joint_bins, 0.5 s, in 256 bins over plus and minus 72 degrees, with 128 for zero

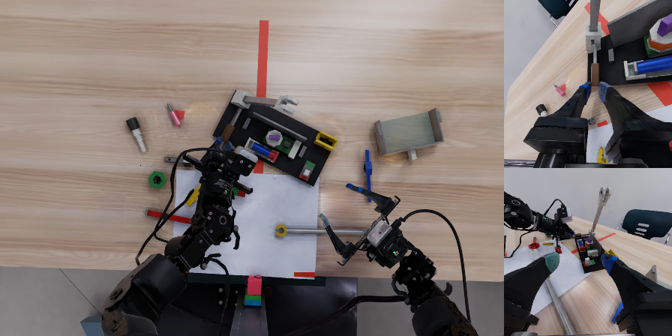R joints 4 41 -51 48 16 22 68, 242 -140 110, 63 77 -3, 77 -63 0, 69. L joints -14 -14 51 60 0 25 18, 354 84 34, 83 -3 -56, -37 -78 -50, 12. Camera 222 20 1209, 7 0 -100, 4 -100 0

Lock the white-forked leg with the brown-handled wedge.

128 128 128 128 128 128 128 191 125 131 128 123 128 127 127 0
